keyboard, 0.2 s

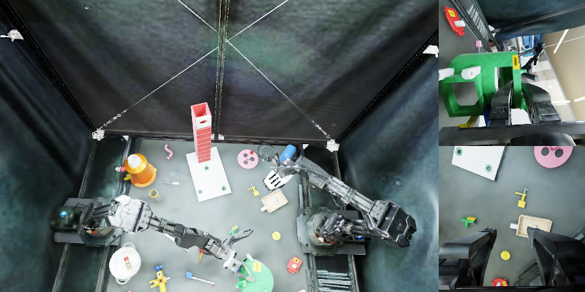R 238 1014 342, -25 97 5, 77 17 61, 40. L 158 1065 1, 82 5 -57, -5 -99 -16, 10. Camera 1226, 4 90 44, 100 -4 0

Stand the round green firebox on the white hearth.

R> a7 r5 s10 k5 e6 j2 x1 L> a6 r9 w7 i7 e2 l3 x10
